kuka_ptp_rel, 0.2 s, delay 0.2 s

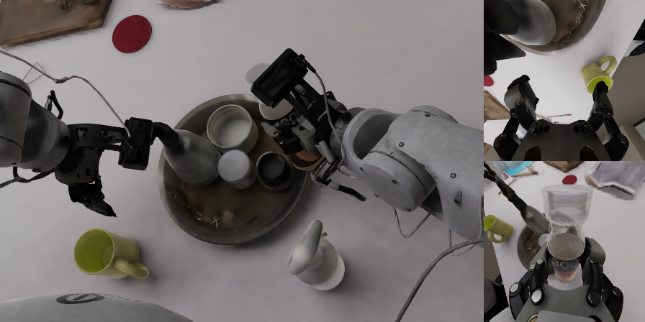R joints -22 -28 -1 -112 -17 -1 12, 417 -74 175, 45 74 -50, 79 -59 -15, 57. L joints -11 -35 25 -117 18 -24 -58, 321 191 157, -1 -13 -99, -100 -5 2, 108. Camera 130 -225 859, 29 27 -92, 8 -96 -26

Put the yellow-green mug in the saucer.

R: PTP_REL {A1 -1.94, A2 -2.42, A3 -0.24, A4 5.04, A5 -5.02, A6 -4.25, A7 -9.42}
R: GRIP(32.0)
L: PTP_REL {A1 1.45, A2 4.29, A3 1.10, A4 -3.18, A5 8.30, A6 -5.61, A7 3.98}
L: GRIP(108.6)
